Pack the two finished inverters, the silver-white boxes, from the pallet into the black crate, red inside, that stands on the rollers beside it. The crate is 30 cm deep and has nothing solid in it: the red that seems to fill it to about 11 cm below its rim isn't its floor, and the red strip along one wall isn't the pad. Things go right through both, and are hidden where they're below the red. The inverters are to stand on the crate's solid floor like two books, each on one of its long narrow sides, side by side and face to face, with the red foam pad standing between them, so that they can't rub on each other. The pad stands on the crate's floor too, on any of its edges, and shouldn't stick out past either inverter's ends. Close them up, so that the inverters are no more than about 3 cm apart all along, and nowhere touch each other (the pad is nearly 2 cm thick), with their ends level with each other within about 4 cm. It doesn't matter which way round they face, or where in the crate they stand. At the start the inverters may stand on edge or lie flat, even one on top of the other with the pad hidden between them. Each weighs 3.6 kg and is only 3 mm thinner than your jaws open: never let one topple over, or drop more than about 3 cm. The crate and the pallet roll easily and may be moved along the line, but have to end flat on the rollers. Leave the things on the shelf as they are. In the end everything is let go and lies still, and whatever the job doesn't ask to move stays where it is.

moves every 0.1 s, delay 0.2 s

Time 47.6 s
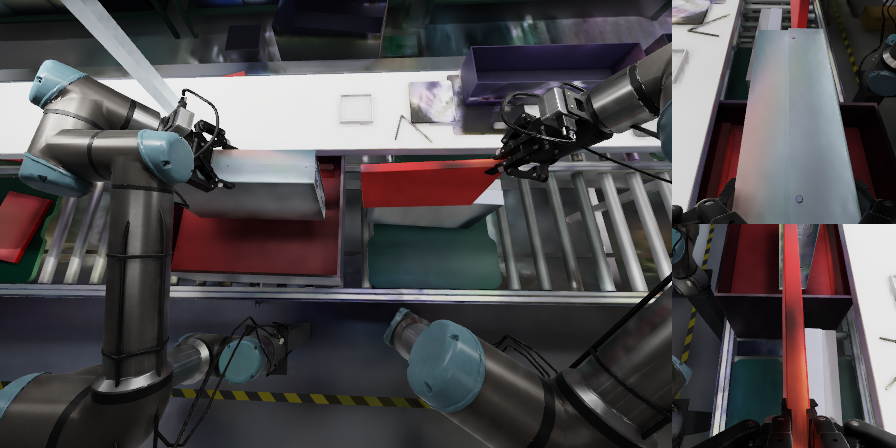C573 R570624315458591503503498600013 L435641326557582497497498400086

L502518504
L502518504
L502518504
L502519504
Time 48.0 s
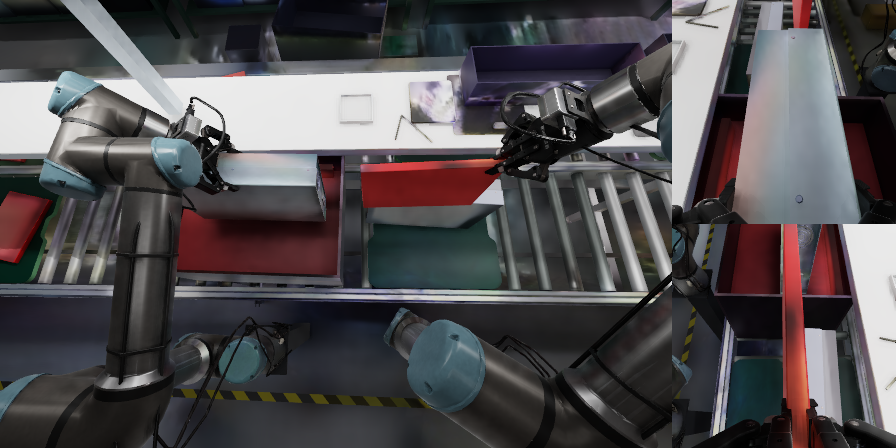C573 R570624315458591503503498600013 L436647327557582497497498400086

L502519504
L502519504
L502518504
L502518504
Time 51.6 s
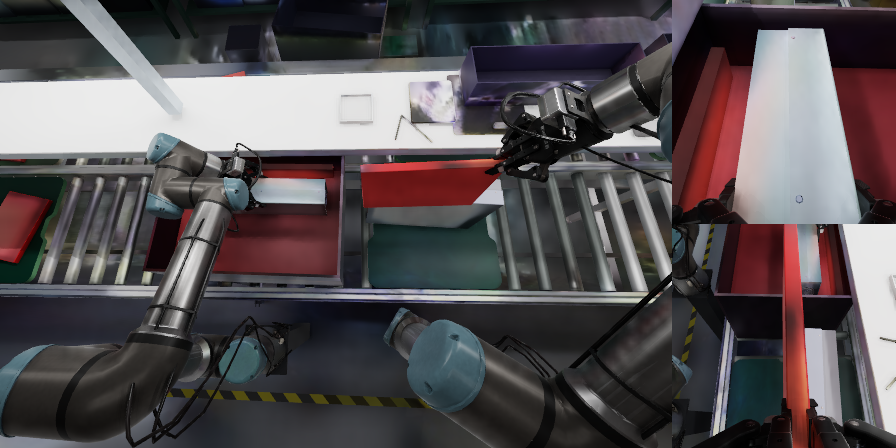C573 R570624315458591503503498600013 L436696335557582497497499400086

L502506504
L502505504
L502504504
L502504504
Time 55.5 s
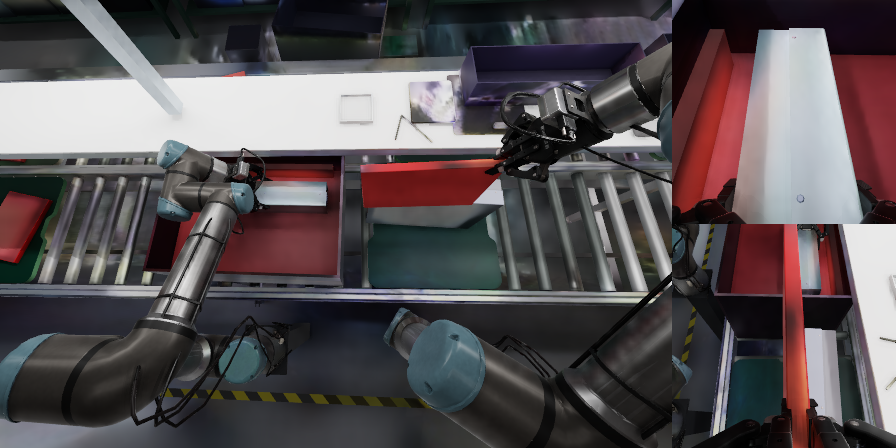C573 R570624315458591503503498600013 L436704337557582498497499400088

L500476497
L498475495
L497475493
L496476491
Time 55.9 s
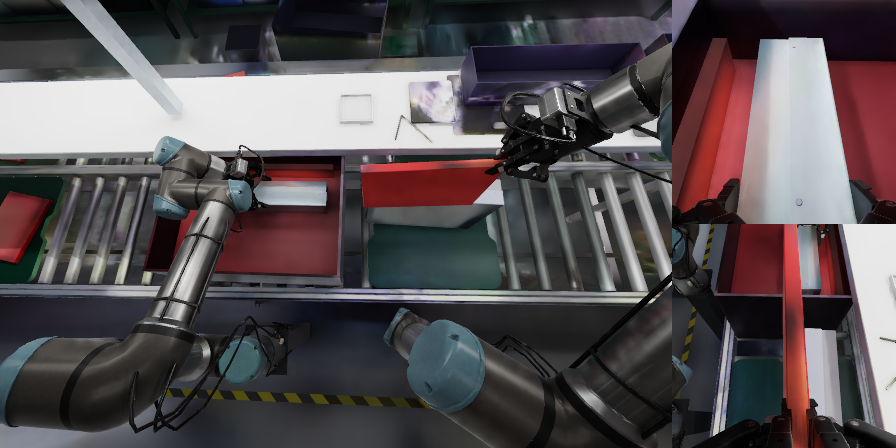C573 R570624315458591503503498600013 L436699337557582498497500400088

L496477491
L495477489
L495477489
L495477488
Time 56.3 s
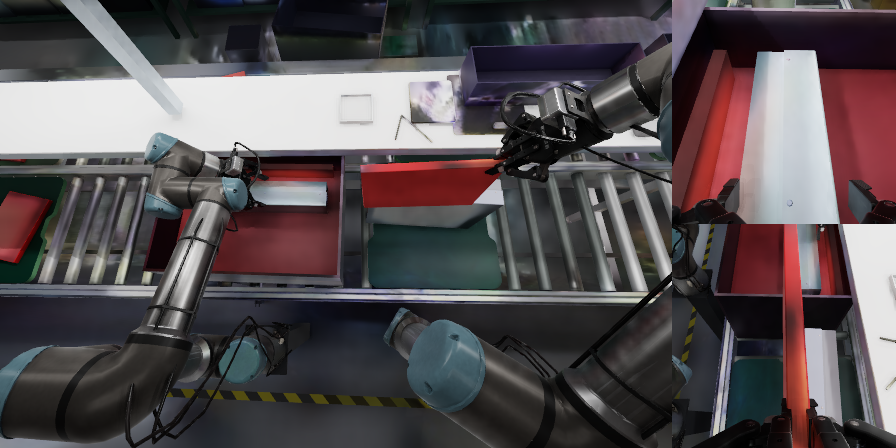C573 R570624315458591503503498600013 L435694335557582498497499400088

L494477487
L494478487
L494478487
L495479488
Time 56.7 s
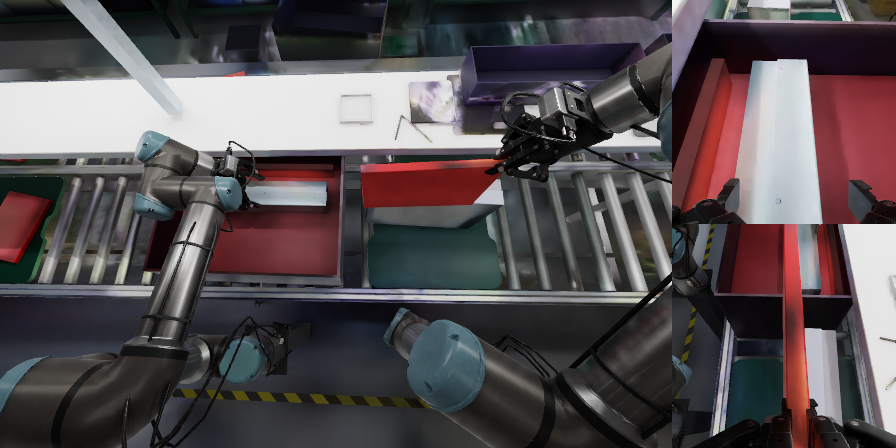C573 R570624315458591503503498600013 L434689333557582498497500400088

L495479488
L495479488
L494478487
L495481489
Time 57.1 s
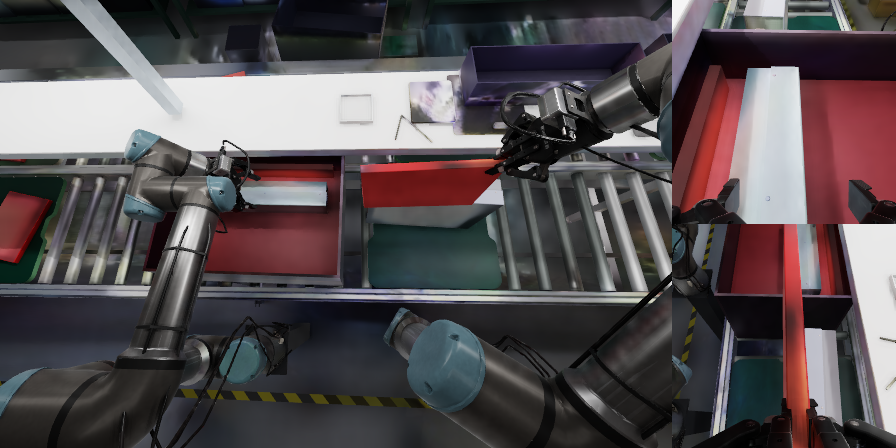C573 R570624315458591503503498600013 L432685330557582498497500400088

L496486491
L498491494
L499494496
L499497498
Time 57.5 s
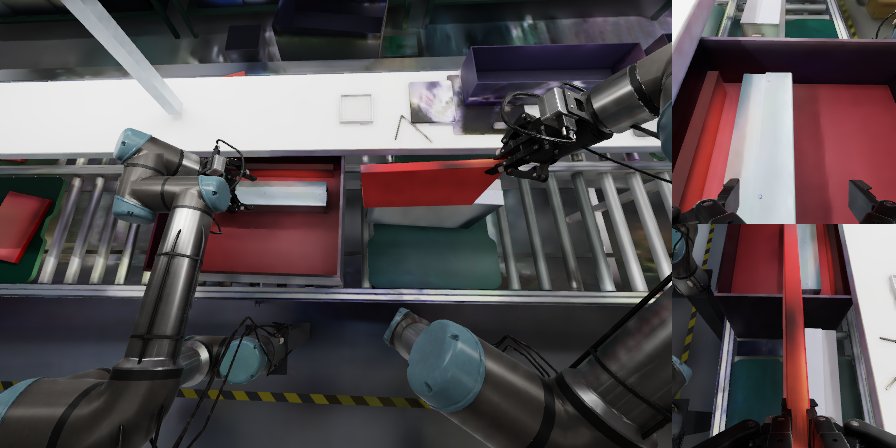C573 R570624315458591503503498600013 L431680328557582498497500400088

L500498498
L500498499
hold
hold
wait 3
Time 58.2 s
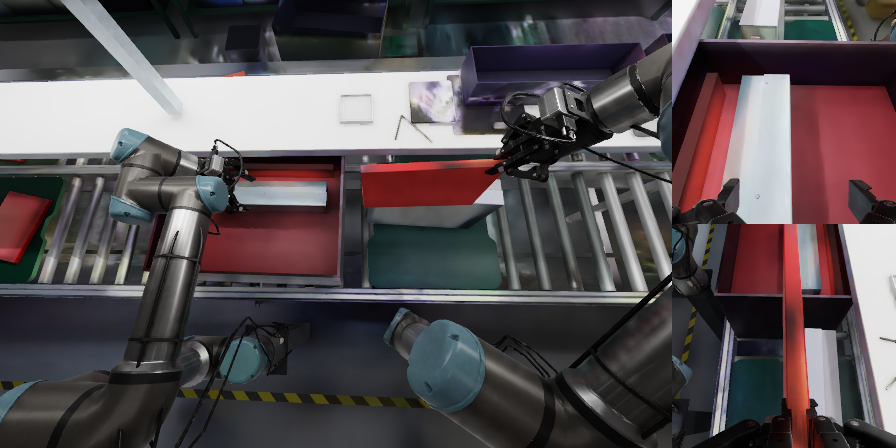C573 R570624315458591503503498600013 L431679327557582498497500400088

hold
L491499498501498501500
L466494493504494506500
L429487482508488513500
L387478465512481522500
L400480468511483520500
L374472449512477527500
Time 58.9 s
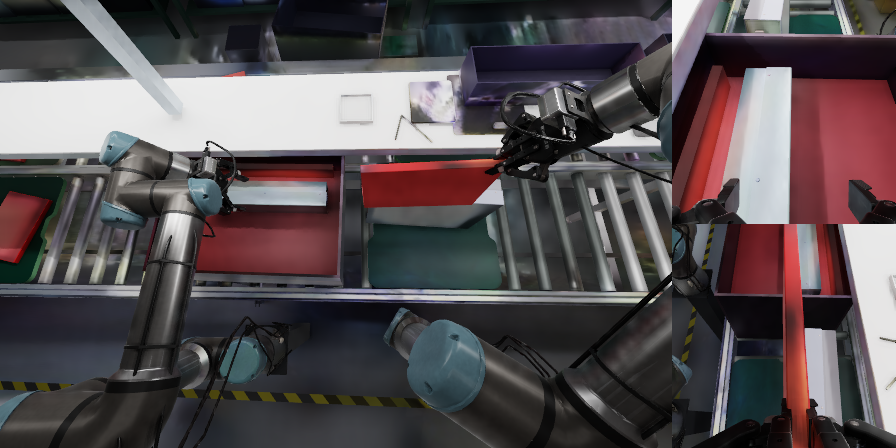C573 R570624315458591503503498600013 L424677325554584503501503400088

L405479458509482521500
L381470435510476527500
L409476447507481521500
L387466419508474528500
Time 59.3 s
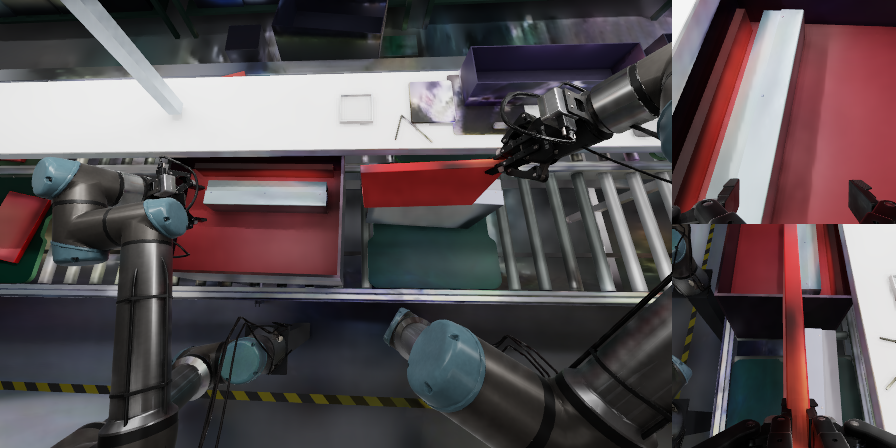C573 R570624315458591503503498600013 L394671314533592521518516403088

L414473434506479522500
L398464407506473528500
L424472426504479521500
L416465402504474525500
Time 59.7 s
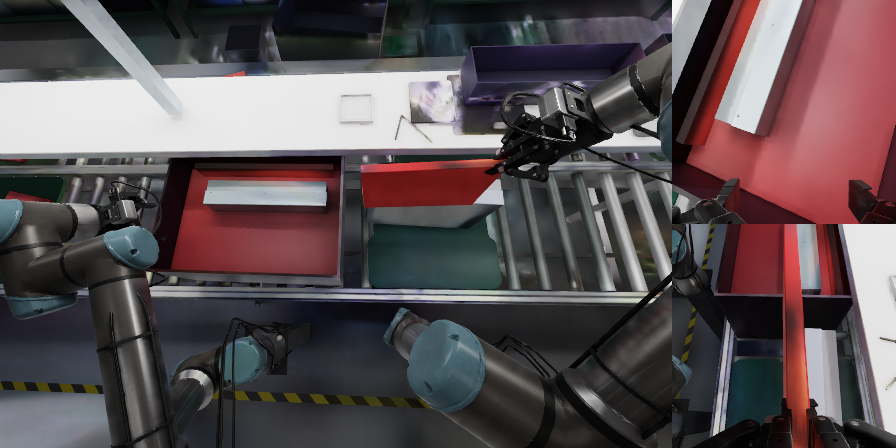C573 R570624315458591503503498600013 L372664300511595530530526408088

L439473424502480519500
L437468407502476522500
L444468405501476522500
L454472415500479519500
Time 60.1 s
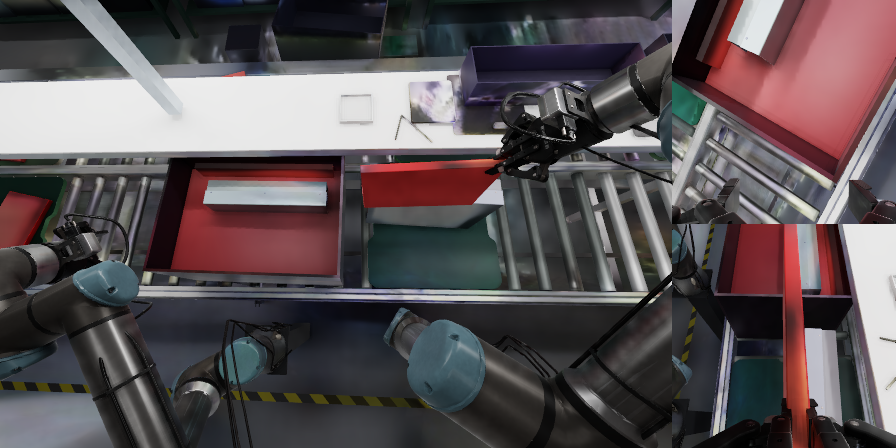C573 R570624315458591503503498600013 L352656280487593533541536416088

L469479437500484514500
L482487460500490508500
L491494479500495504500
L495498490500497502500
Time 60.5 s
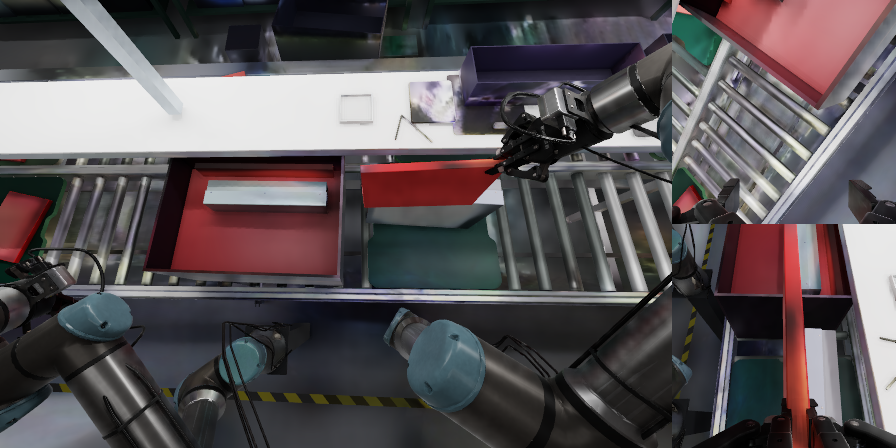C573 R570624315458591503503498600013 L341649260467589530549544424088

L497500495
L498500498
hold
hold
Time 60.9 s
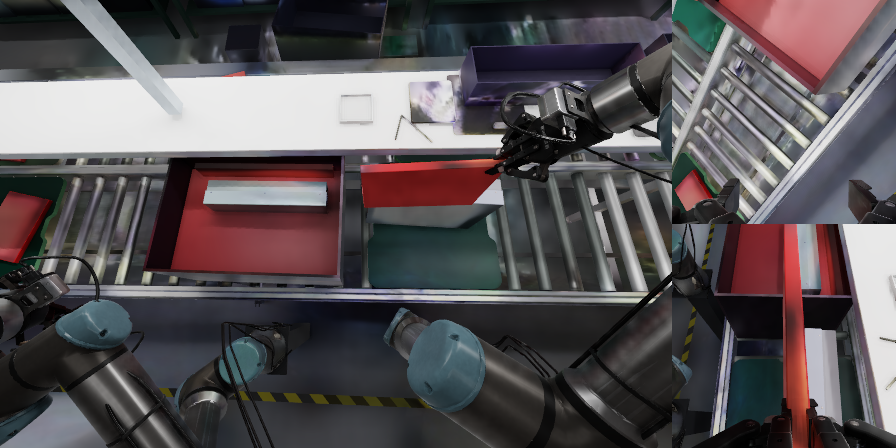C573 R570624315458591503503498600013 L339648257464588529550545426088

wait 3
R493500501
R473499503500500499490
R445497503501500498490
R413494500502501498490
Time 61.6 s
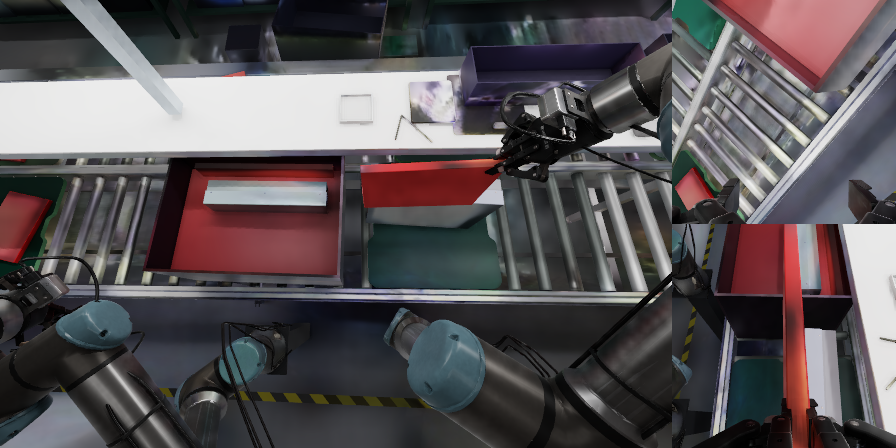C573 R570624315458591503503498600013 L339648256463588529550545426088

R387491493503501498490
R371488483503501499490
R397490483503501500490
R399489476503501501490
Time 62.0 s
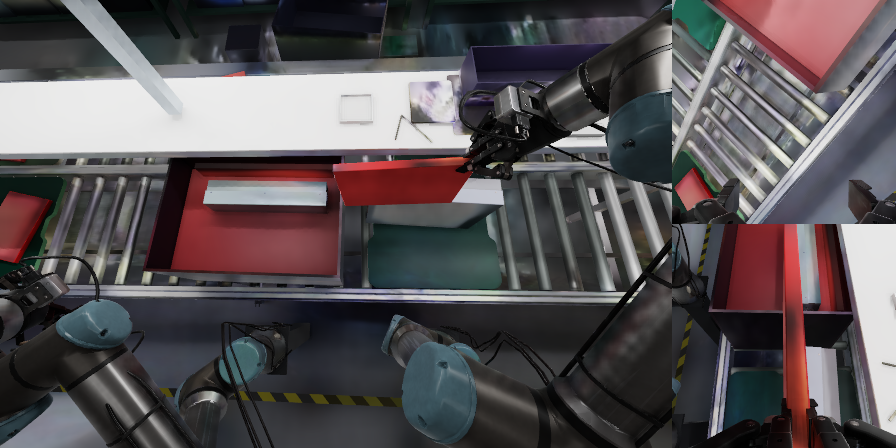C573 R552623316460592504503497600013 L339648257463588529550545426088

R410490472503501502490
R425491474502501502490
R447493480
R467496486
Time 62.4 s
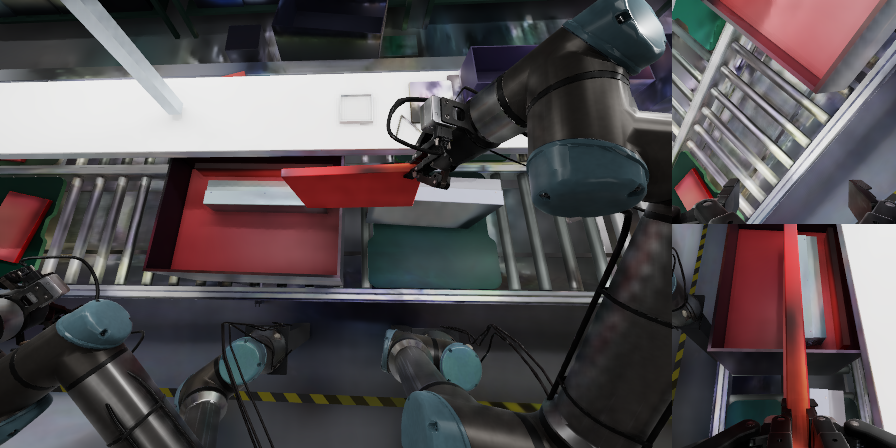C573 R527620311460591507504494600013 L339648257464588529550545426088

R483498492
R492499496
R496499498
R498499499
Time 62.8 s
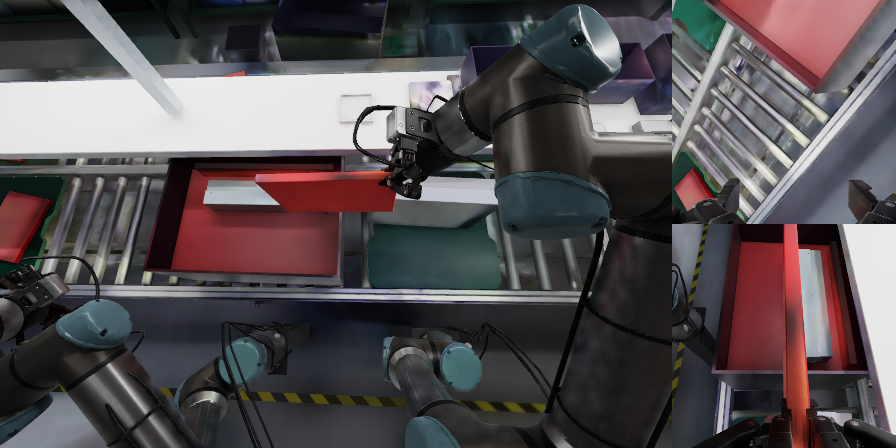C573 R517619308459591508505494600013 L339648257464588529550545426088

hold
hold
hold
R494502502
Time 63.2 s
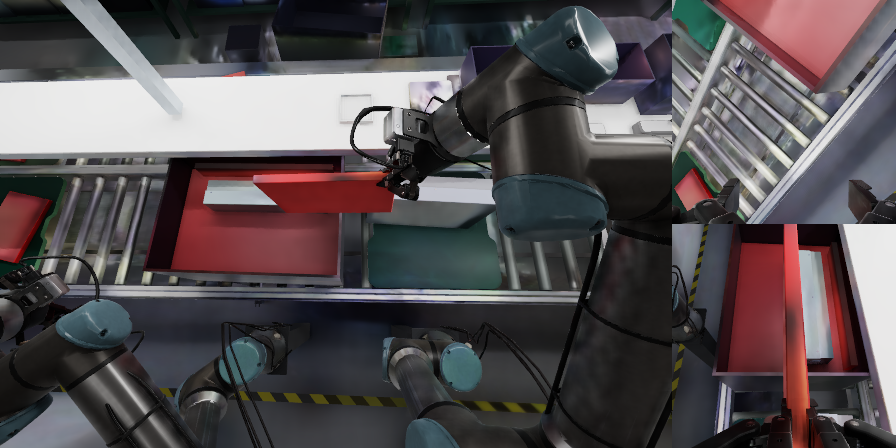C573 R516619307459591508505494600013 L339648257464588529550545426088

R475507506
R447514509501500501490
R414523509500499503490
R385529502500499504490
R402525499500499504490
R388527488499499505490
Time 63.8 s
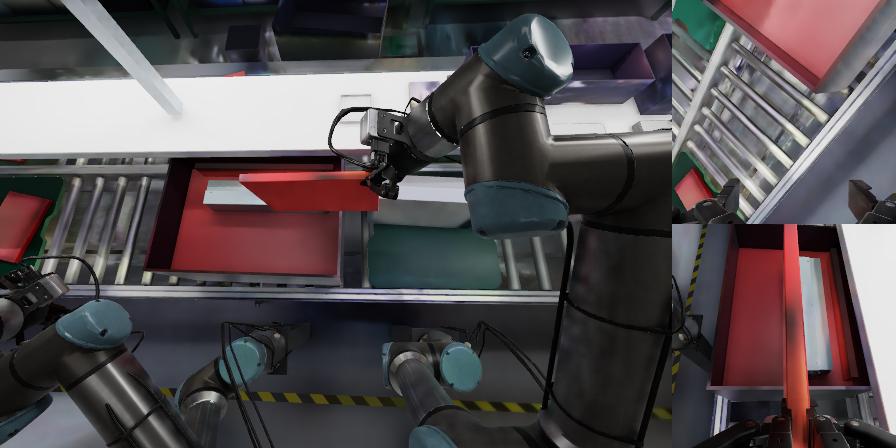C573 R505621309458590509505493600013 L339648257464588529550545426088

R384528477499500506490
R385527469498500506490
R403524469498500505490
R432517476498500504490
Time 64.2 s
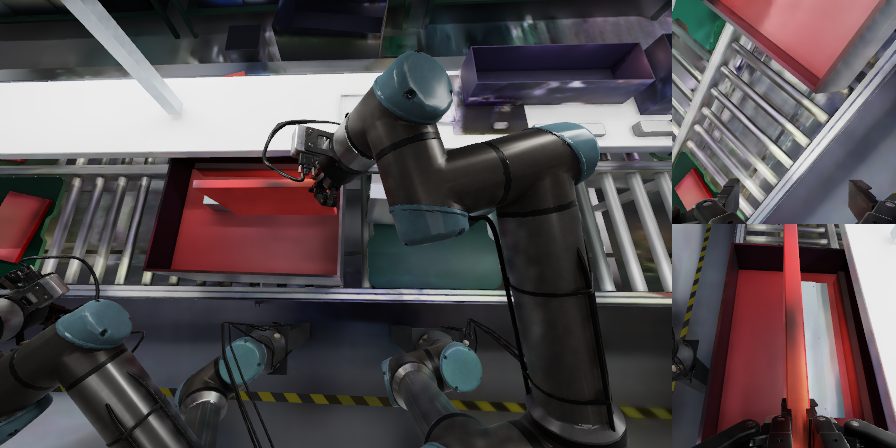C573 R474628306453588508504493600013 L339648257464588529550545426088

R459512484
R479507492
R490505496
R495503499
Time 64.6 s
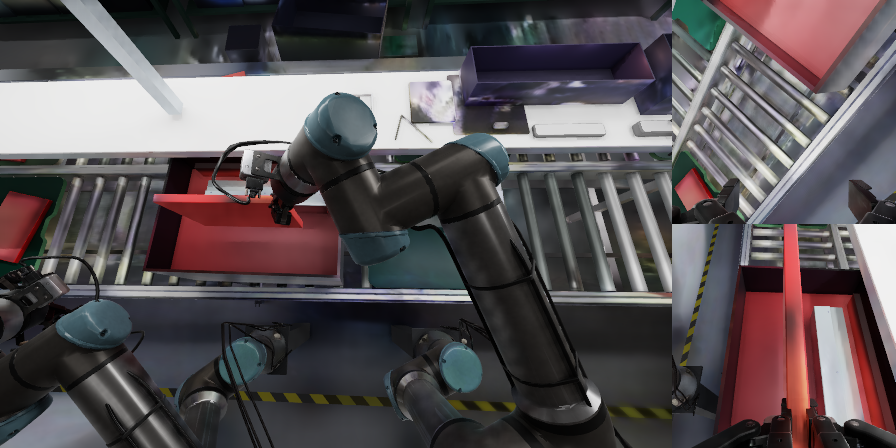C573 R459631301451587507505494600013 L339648257463588529550545426088

R498503500
R499502501
hold
hold
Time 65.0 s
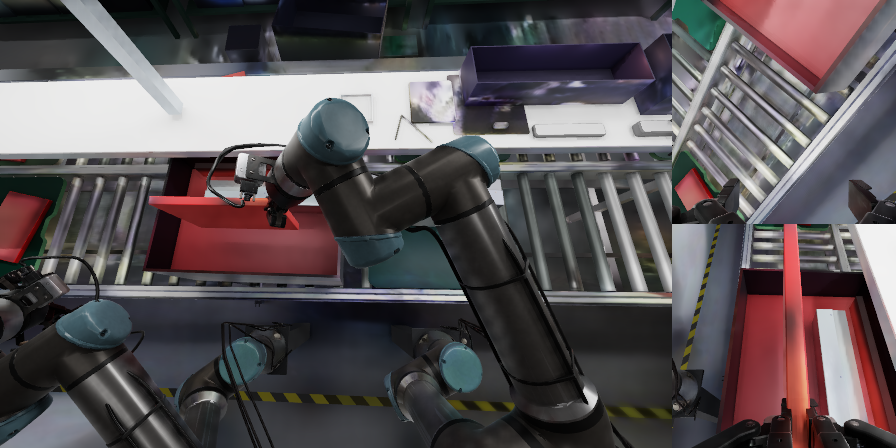C573 R457632300450586507505495600013 L339648256463588529550545426088

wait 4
R499505502
R496520508
R490544515
R486573522
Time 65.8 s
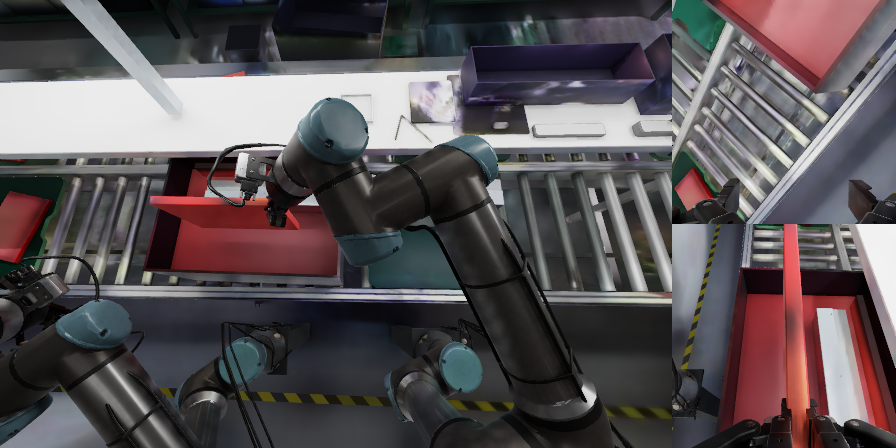C573 R457633301450587506505495600013 L339648256463588529550545426088

R483599526
R483621524501500500490
R487599517
R490608510
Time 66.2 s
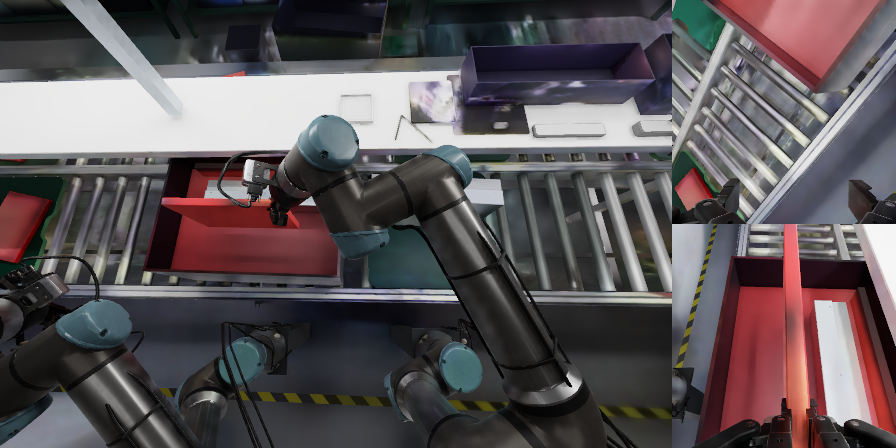C573 R454648306450587507504495600013 L339648256463588529550545426088

R494613502
R498620494
R502617488501501501490
R504603483
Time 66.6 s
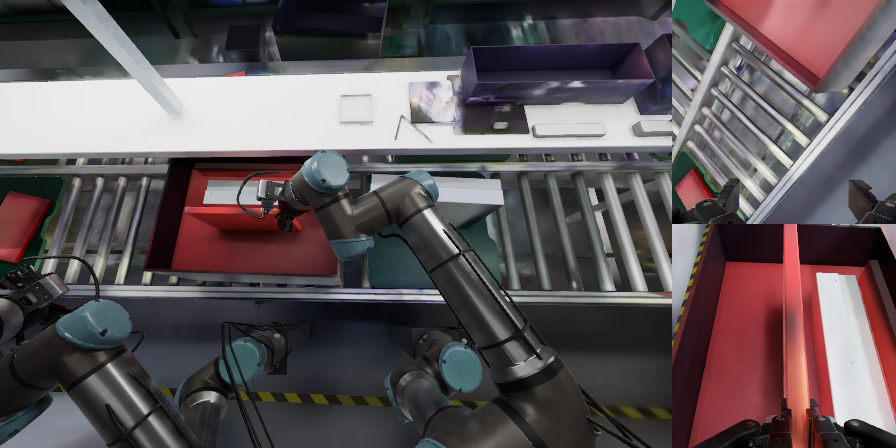C573 R452674309450586507504494600013 L339648256463588529550545426088

R505579484
R504552487
R503531491
R502516495
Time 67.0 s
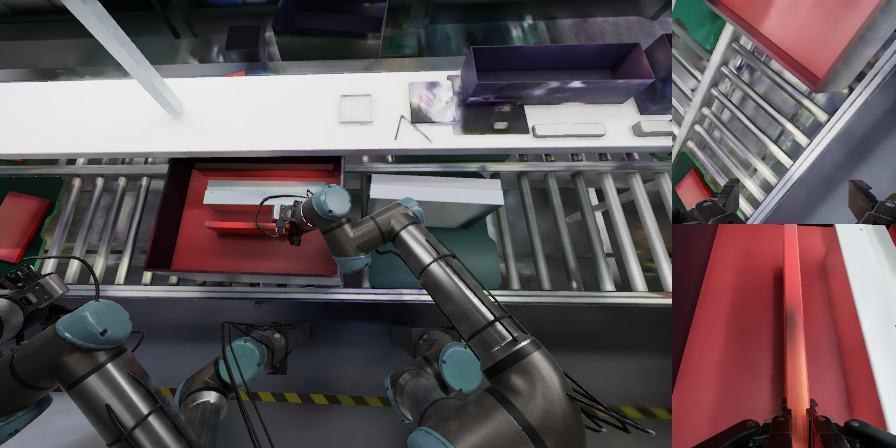C573 R452699306450586508505494600013 L339648257463588529550545426088

R501508497
R500504498
R500502499
hold
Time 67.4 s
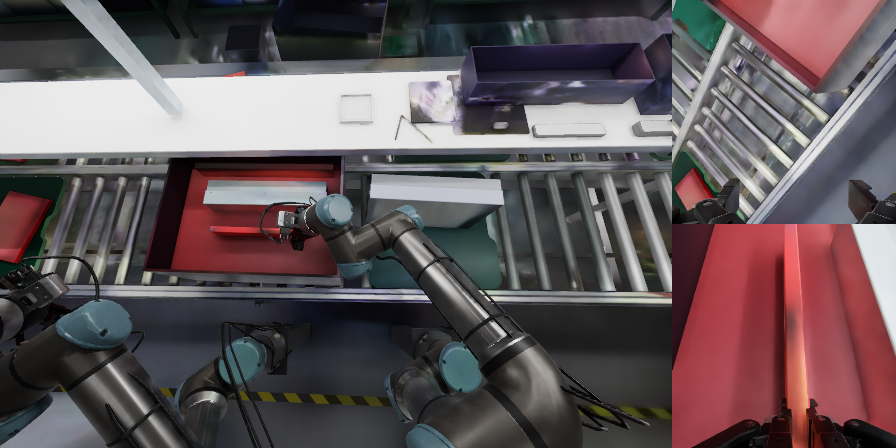C573 R453704305450586508505493600013 L339648257463588529550545426088

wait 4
R500503502
R500507504
R500509506
R500511507
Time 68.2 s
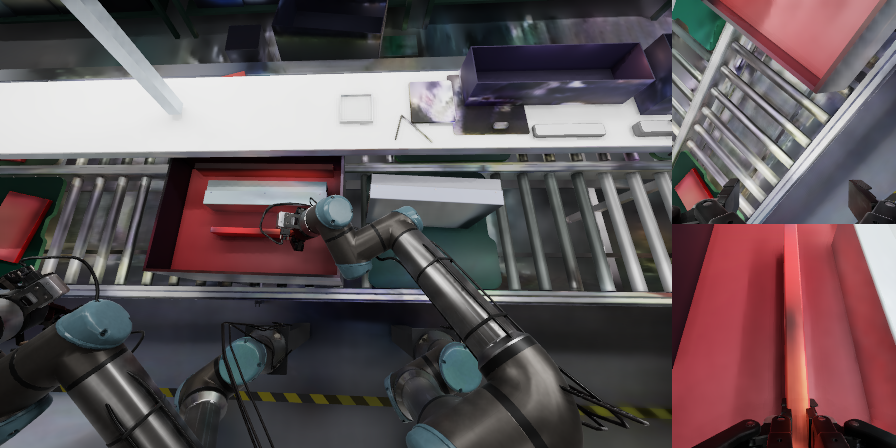C573 R453705305450586508505494600013 L339648257463588529550545426088

R500511507
R500511507
R500510506
R500508505
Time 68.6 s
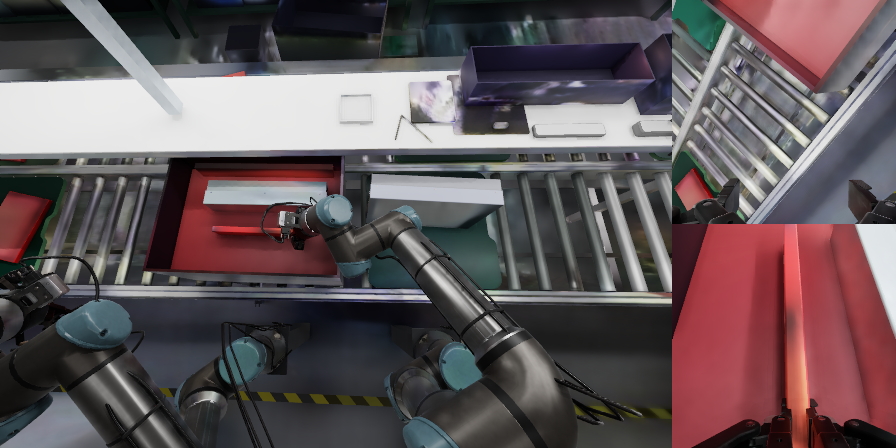C573 R453708306450586508505493600013 L339648257463588529550545426088

R500507504
R500506503
R500506503
R501506502
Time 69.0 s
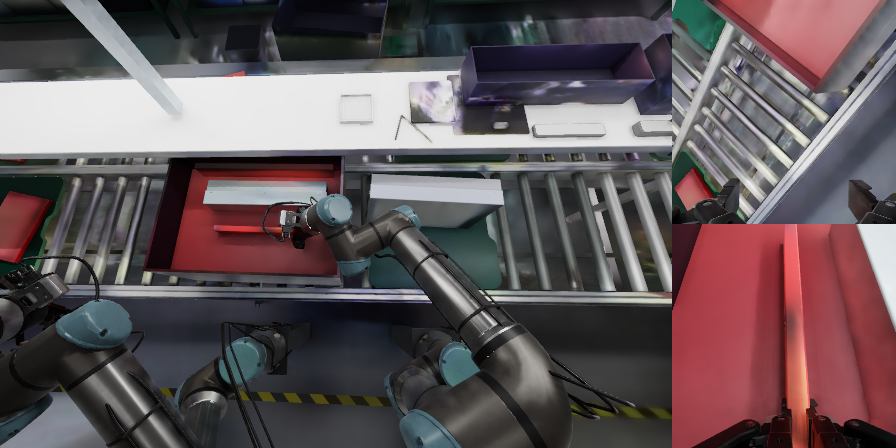C573 R453710307450586508505493600013 L339648257463588529550545426088

R501506502
R501505502
R500505502
R500504501
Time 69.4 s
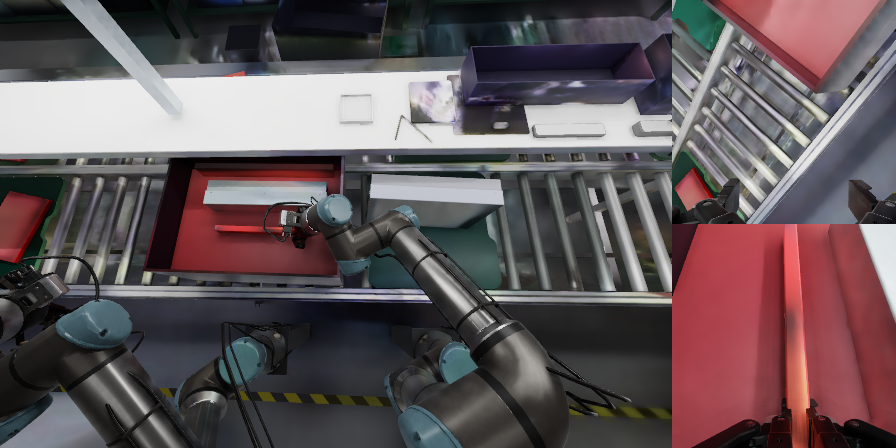C573 R453711308450586508505493600013 L339648257463588529550545426088

R500504501
R500504501
R500504501
R500504501
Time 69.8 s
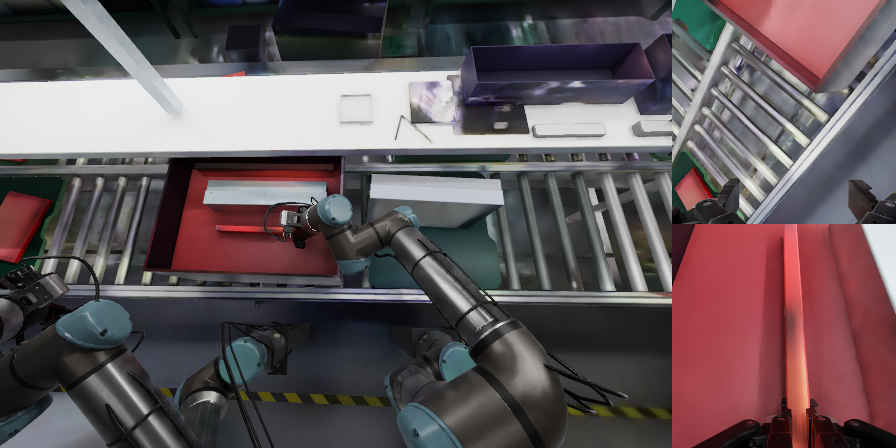C573 R453712308450586508505493600013 L339648257463588529550545426088

R500504500
R500504500
R500504500
R500504500
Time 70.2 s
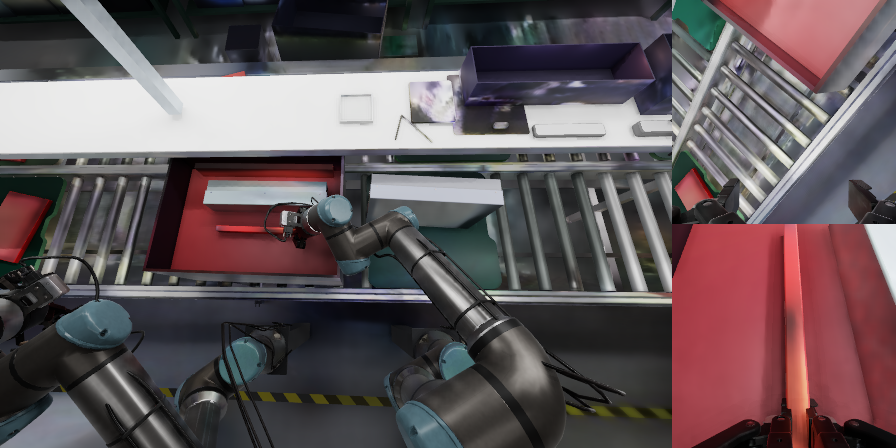C573 R453713308450586508505493600013 L339648257463588529550545426088

R500504500
R500504500
R500503500
R500502500
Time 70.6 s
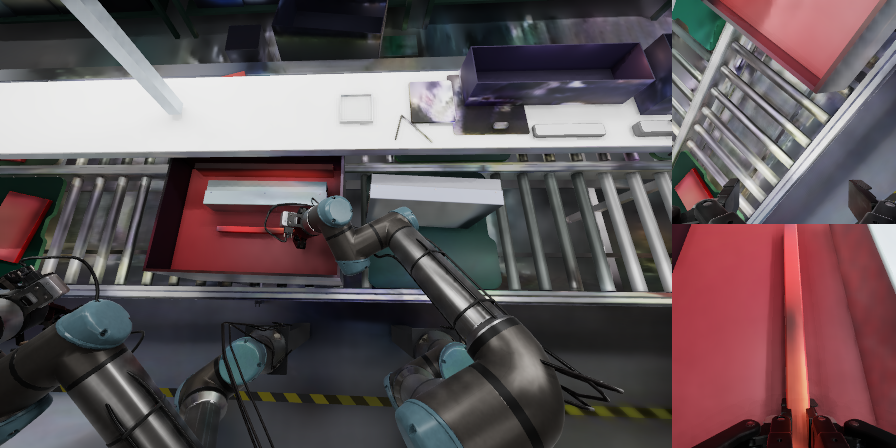C573 R453714308450586508505493600013 L339648257463588529550545426088

hold
hold
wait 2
R500500500500499500517
R500500501500499500517
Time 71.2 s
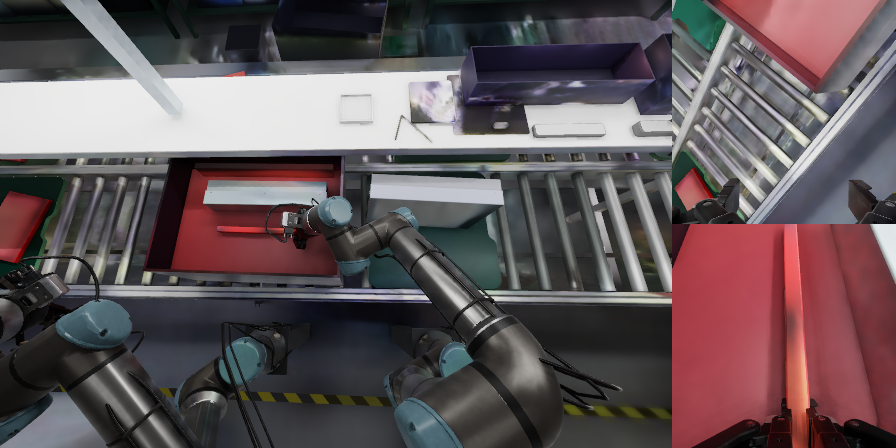C573 R453715308450586508505493600013 L339648257463588529550545426088

R500500500500500500517
R500500500500500500517
R500500500500500500514
hold
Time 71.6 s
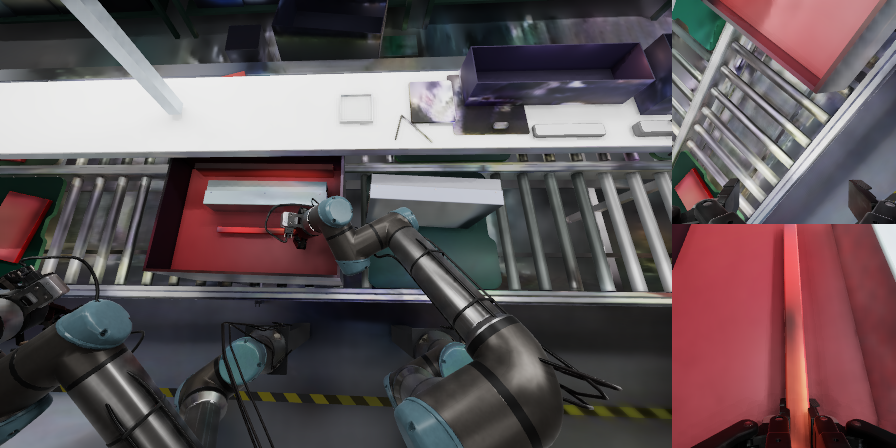C573 R453715308450586508505493600030 L339648257463588529550545426088

hold
hold
hold
hold
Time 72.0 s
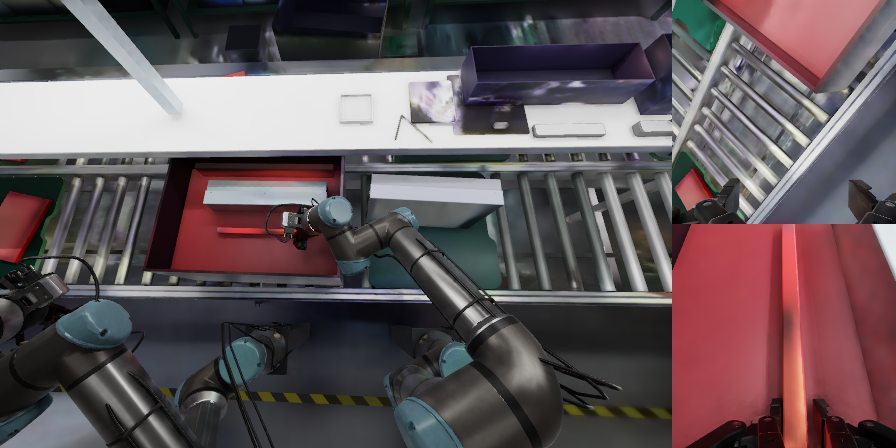C573 R453715308450586508505493600030 L339648257463588529550545426088

hold
hold
R500499502503500499500
R501499504506500497500
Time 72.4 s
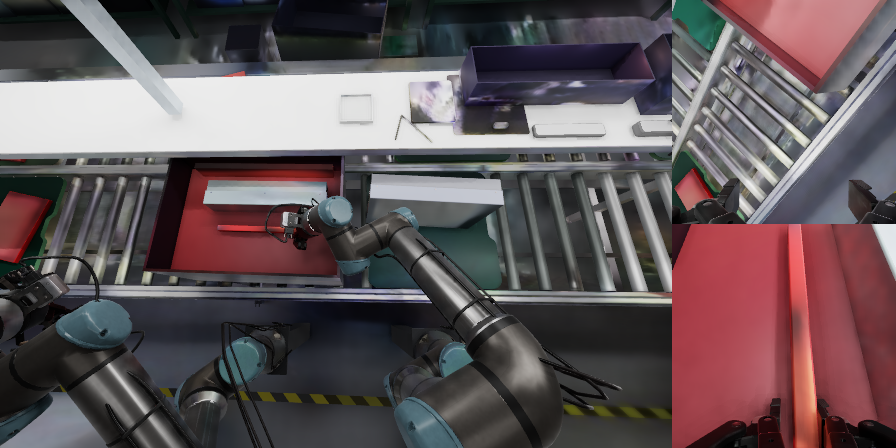C573 R453715308450586508505493600030 L339648257463588529550545426088

R501499507512501495500
R501499509516501494500
R501499511517501494500
R501498513517501494500
R501497515516501495500
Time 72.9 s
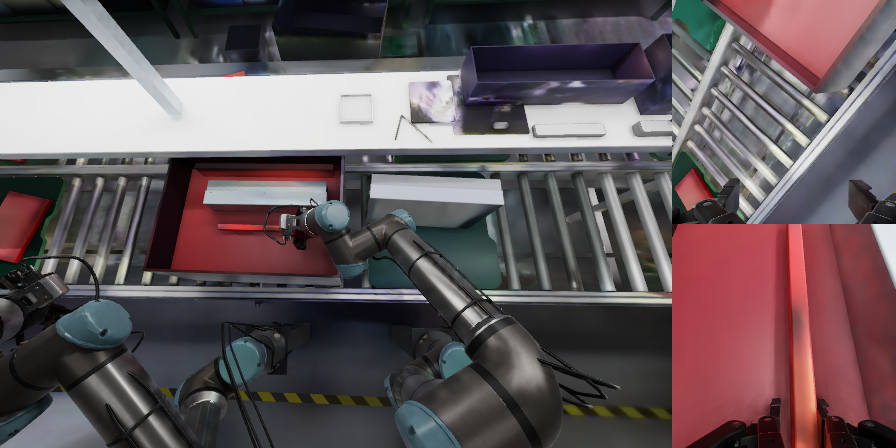C573 R453715310453587515505485599030 L339648257463588529550545426088

R501498516515501495500
R501497515513501495500
R501496513512501495500
R501491509509500497500
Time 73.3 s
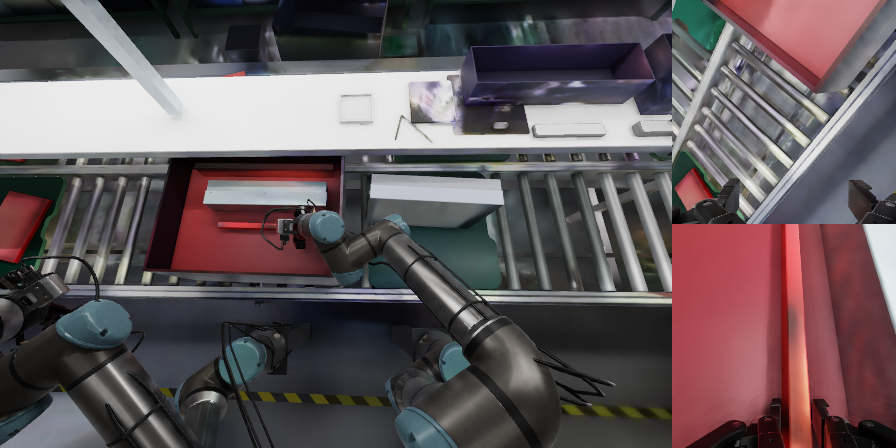C573 R453714313457586527505472596030 L339648257463588529550545426088

R500486506506500498500
R501481503503500499500
R501477501
R501477500
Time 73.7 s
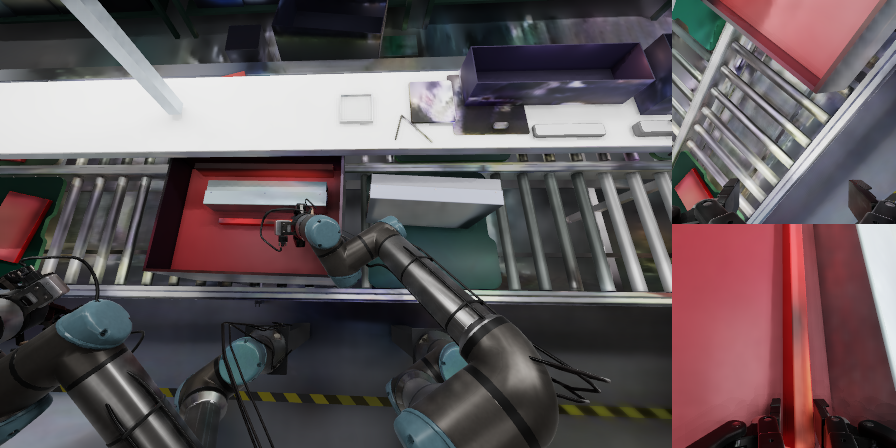C573 R453713316460585534504464593030 L339648257463588529550545426088

R503477497501500500512
R505477496501500500512
R506477494501500500512
R508477493500500500512
